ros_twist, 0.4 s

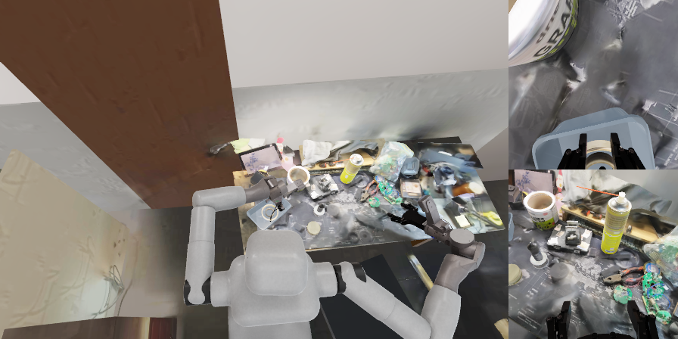R 263 -557 257, 71 37 -60, 48 -88 2, 70. L 407 -89 30, 6 -12 -99, -91 -41 0, 29. Camera -94 43 1344, 49 -1 -87, -7 -100 -2

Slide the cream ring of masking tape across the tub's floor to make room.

right_twist: {linear: {x: 0.000, y: 0.000, z: 0.000}, angular: {x: 0.00, y: 0.00, z: 0.00}}
right_gripper: {position: 0.070}
left_twist: {linear: {x: -0.024, y: 0.054, z: -0.012}, angular: {x: 0.00, y: 0.00, z: 0.00}}
left_gripper: {position: 0.028}
